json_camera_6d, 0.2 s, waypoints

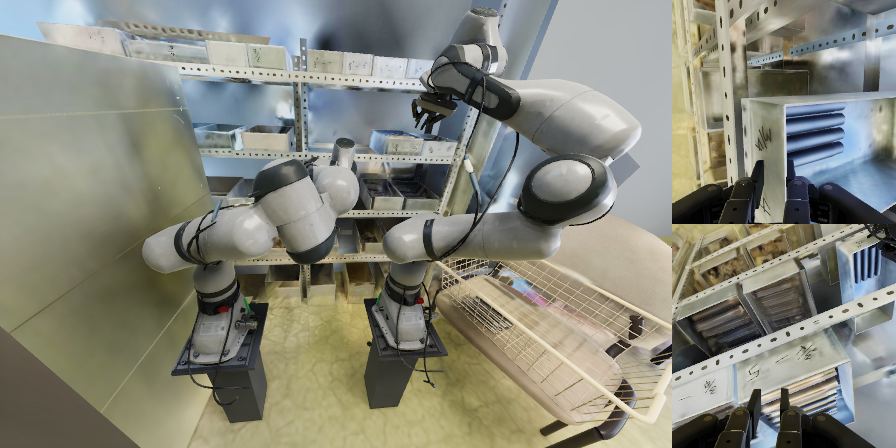R 331 -390 853, -9 37 92, -94 -35 5, 21. L 2 -134 1077, -9 44 89, -4 -90 44, 22. Camera 516, 5 -87 -50
{"right": {"position": [0.331, -0.390, 0.853], "rotation": [-0.341, 0.860, -0.381, -0.936, -0.350, 0.047], "gripper": 0.021}, "left": {"position": [0.002, -0.134, 1.077], "rotation": [-0.995, -0.001, -0.102, -0.044, -0.899, 0.436], "gripper": 0.022}}

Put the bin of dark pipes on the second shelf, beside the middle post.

{"right": {"position": [0.331, -0.390, 0.853], "rotation": [-0.341, 0.859, -0.381, -0.935, -0.351, 0.047], "gripper": 0.020}, "left": {"position": [0.004, -0.137, 1.078], "rotation": [-0.995, -0.004, -0.101, -0.039, -0.905, 0.424], "gripper": 0.000}}
